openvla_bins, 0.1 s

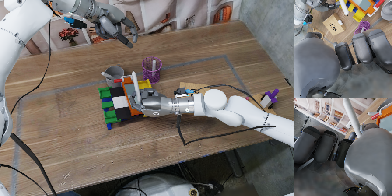R -34 -22 859, -53 -62 58, 85 -35 40, 13, tips -31 -158 224, -28 -178 225, -10 -145 131, 11 -149 125, 27 -153 115. L -51 -177 730, 52 77 37, 17 -52 84, 39, tips -31 141 236, -30 188 236, -4 146 139, 19 148 135, 33 153 123. Camera 875, 0 -55 -83

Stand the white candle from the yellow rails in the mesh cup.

128 128 128 128 128 128 0 128 128 128 128 128 128 128 128 128 128 128 128 128 128 128 125 133 135 123 129 122 111 128 128 128 128 128 128 128 128 128 128 128 128 128 128 128
